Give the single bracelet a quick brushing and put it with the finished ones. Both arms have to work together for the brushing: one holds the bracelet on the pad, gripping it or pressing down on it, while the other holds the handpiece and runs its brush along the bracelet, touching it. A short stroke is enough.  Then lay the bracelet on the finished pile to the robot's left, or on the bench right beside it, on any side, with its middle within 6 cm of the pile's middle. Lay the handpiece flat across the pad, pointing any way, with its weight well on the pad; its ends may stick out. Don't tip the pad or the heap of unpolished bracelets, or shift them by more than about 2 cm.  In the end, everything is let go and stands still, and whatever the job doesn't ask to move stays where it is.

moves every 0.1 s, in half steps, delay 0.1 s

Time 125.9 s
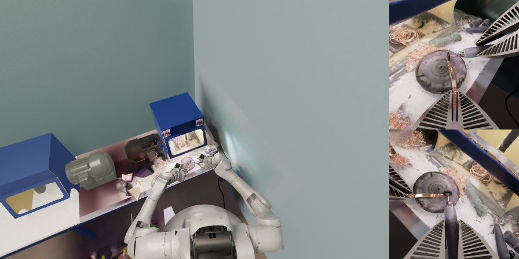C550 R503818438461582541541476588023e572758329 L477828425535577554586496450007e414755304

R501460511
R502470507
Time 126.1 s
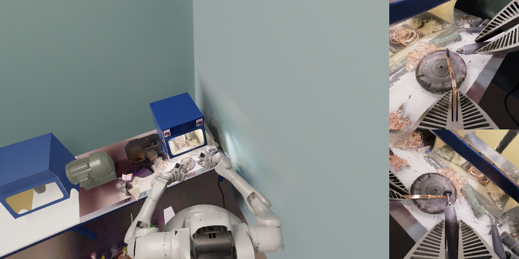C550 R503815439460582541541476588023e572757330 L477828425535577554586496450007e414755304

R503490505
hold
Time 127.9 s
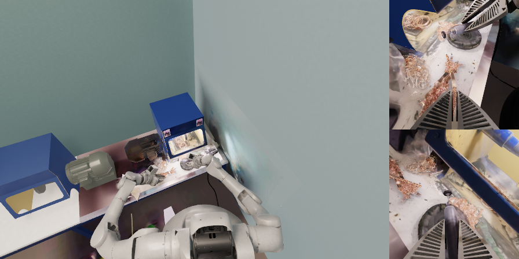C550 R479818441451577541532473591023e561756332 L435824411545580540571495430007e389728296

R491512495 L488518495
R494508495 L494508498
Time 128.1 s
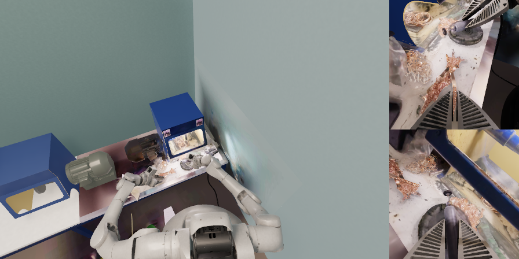C550 R479819441451577541532472591023e560756332 L434827411545580539570495429007e389728295

R495506496 L496504499
R495504496
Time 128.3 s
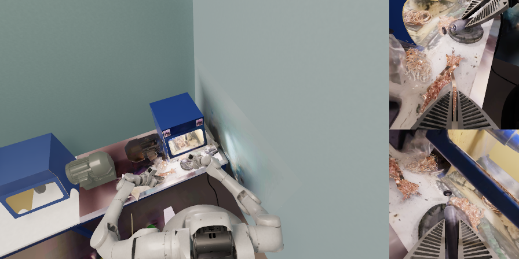C550 R479819441451577541532472591023e560756332 L433827411545580539570495429007e389729295

R495502496
R495502496
R495502496
R495502496
R497502497
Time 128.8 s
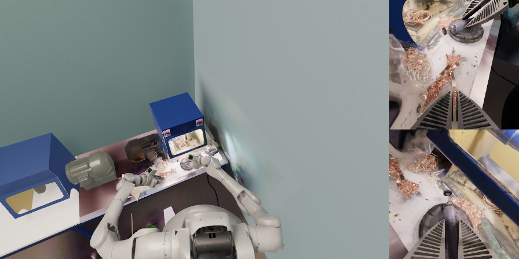C550 R478819440451577541532473591023e560756332 L433827410544581539570496429007e389729295

hold
hold
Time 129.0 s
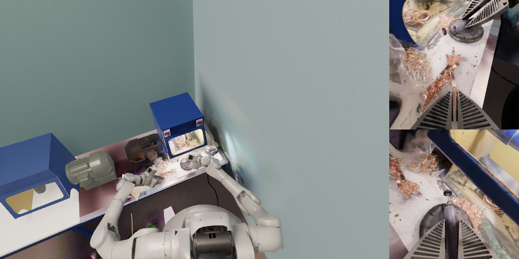C550 R478820440451577541532473591023e560757331 L433827410544581539570496429007e389729295

hold
R498500499500498500514 L500500500500500500514
R500500500500498500510 L500500500500500500514
R500500500499500502509 L500500500500500500512
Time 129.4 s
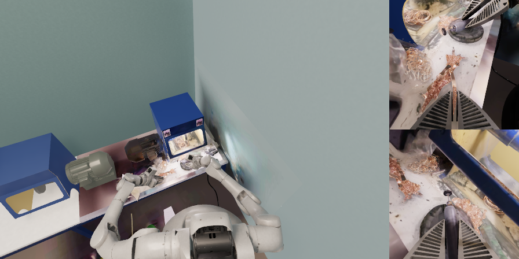C550 R477819440450577540531472591030e560757331 L433827410544581539570496429017e389729295

R504502501
R504500501
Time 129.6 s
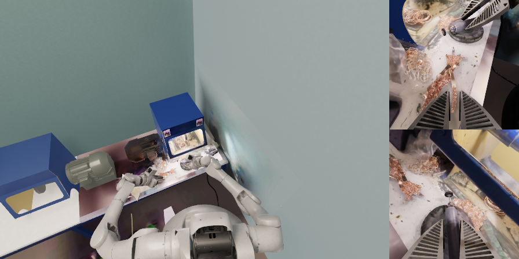C550 R477820440450577540531473591031e560757331 L433827410544581539570496429019e389729295

R503498503
hold
R512484492 L491484492
R520468483 L482466484
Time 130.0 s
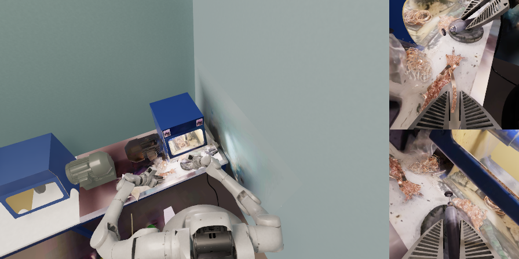C550 R478819440450577540531473591031e560757331 L433827410544581539570496429019e388728295

R534452474 L473446474
R543440469 L466438463
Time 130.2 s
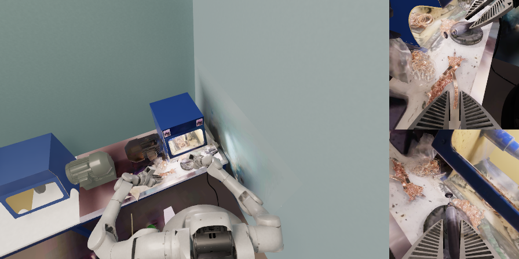C550 R480814437449577540531473591031e563757331 L430822409545580540570496429019e387725293

R542442470 L469444462
R536450473 L475454462
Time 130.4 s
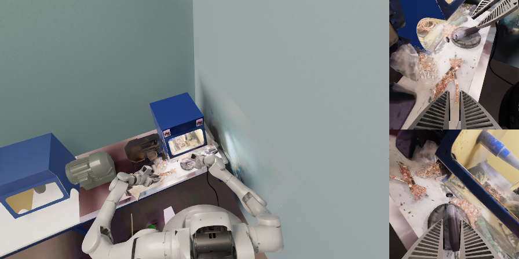C550 R484807433449577540531473591031e569758330 L426813406544580540571497429019e384720288

R522474487 L488478474
R511494499 L499500486
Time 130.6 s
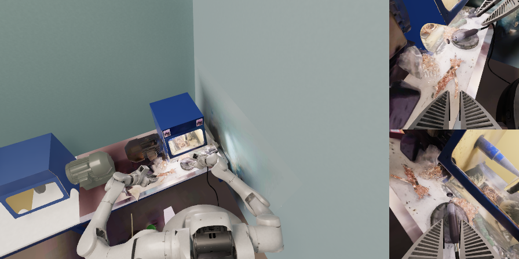C550 R486803432449577540531473591031e571758330 L424810404544580540570497429019e383717286

R504502501 L505504494
L505500497
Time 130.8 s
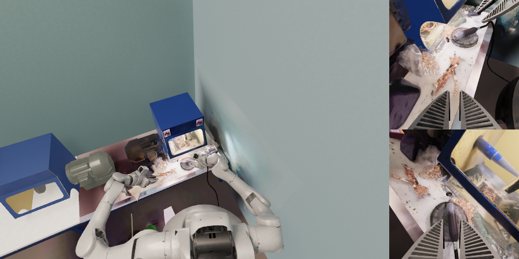C550 R487803432450577540531473591031e572758330 L424811403544581540570496429019e383717286

L505500497
L504500498
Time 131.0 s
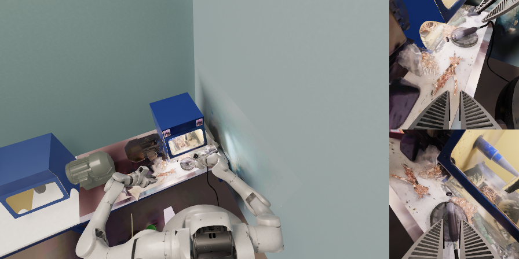C550 R487803432450577540531473591031e572758330 L424811403544581539570496429019e383717286

hold
hold
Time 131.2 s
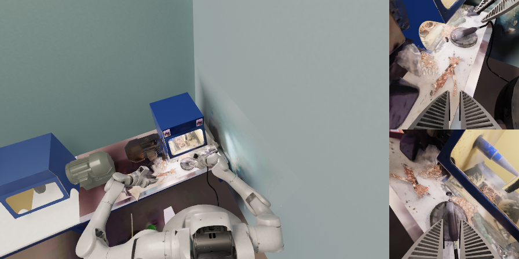C550 R487803432450577540532473591031e572758330 L424811403544581539570496429019e383717286

hold
hold
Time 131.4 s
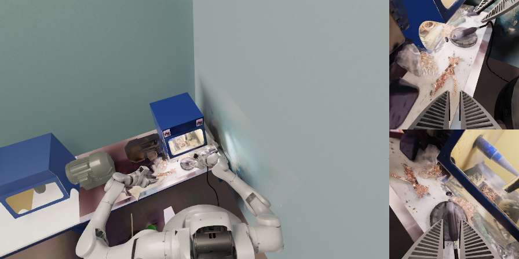C550 R487803432450577540532473591031e572758330 L424811403544581539570496429019e383717286

hold
hold
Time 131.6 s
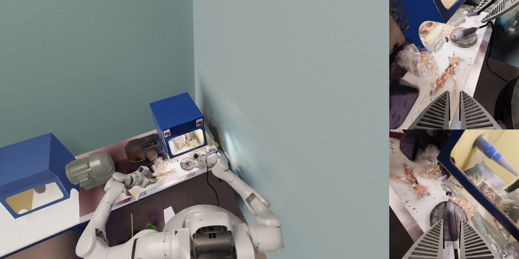C550 R487803432450577540532473591031e572758330 L424811403544581539570496429019e383717286

hold
hold
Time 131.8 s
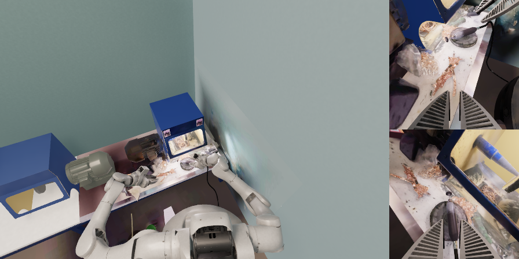C550 R487803432450577540532473591031e572758330 L424811403544581539570496429019e383717286

hold
hold
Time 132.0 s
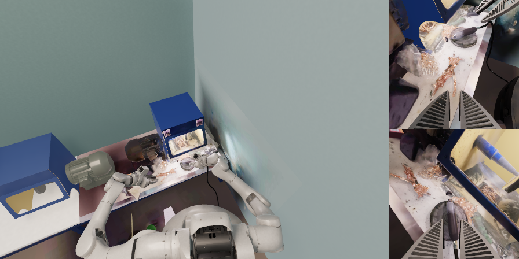C550 R487803432450577540532473591031e572758330 L424811403544581539570496429019e383717286

hold
hold
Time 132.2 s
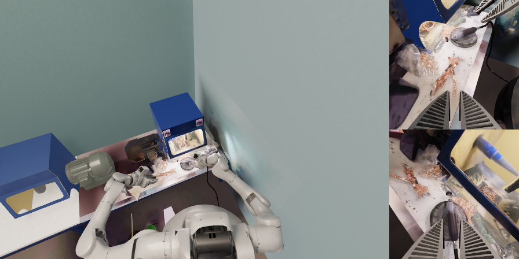C550 R487803432450577540532473591031e572758330 L424811403544581539570496429019e383717286

done
